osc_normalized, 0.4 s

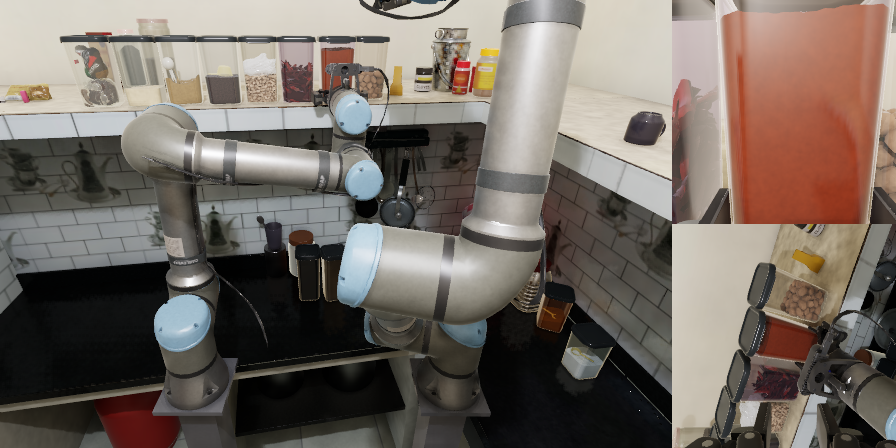R 153 -102 1104, 87 17 -46, -38 -37 -85, 34. L 470 -33 886, 99 11 2, 11 -99 0, 87. Camera -644 -30 1058, 88 0 -47, 0 -100 0

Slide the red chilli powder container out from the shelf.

[0.000, 0.000, 0.000, 0.000, 0.000, 0.000, 0.24, -0.014, -0.004, 0.003, 0.000, 0.000, 0.000, -0.66]
